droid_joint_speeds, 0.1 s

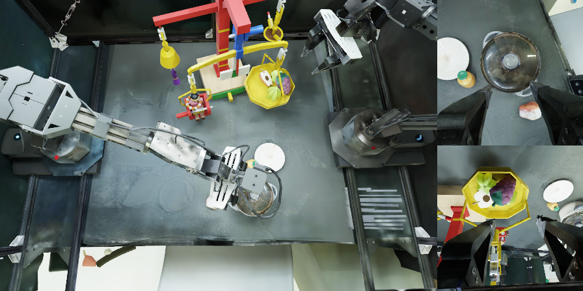R joints -57 -25 31 22 78 101, 157 -261 227, -13 35 -93, -94 -34 0, 52. L joints -17 22 -2 -1 38 1, -164 -63 130, -17 -50 -85, -95 31 1, 48. Camera -257 -3 828, 29 0 -96, -2 -100 0

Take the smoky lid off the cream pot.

[0.00, 0.00, 0.00, 0.00, 0.00, 0.00, 0.18, -0.02, 0.07, -0.11, -0.02, 0.07, 0.02, 0.24]
